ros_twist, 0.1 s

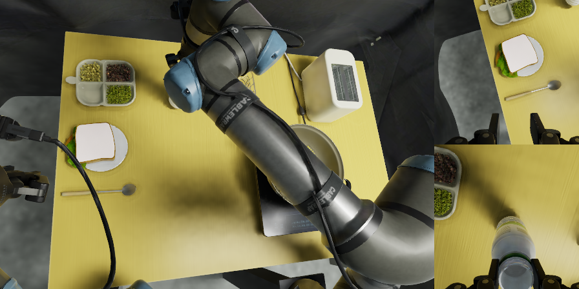R 659 62 205, 0 0 -100, 26 -97 0, 36. L 375 375 354, 25 -7 -96, -26 -97 0, 35. Camera 292 199 874, 24 -28 -93, -7 -96 27

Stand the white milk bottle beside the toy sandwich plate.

right_twist: {linear: {x: -0.042, y: 0.020, z: -0.001}, angular: {x: 0.00, y: 0.00, z: 0.11}}
right_gripper: {position: 0.000}
left_twist: {linear: {x: 0.000, y: 0.000, z: 0.000}, angular: {x: 0.00, y: 0.00, z: 0.00}}
left_gripper: {position: 0.035}
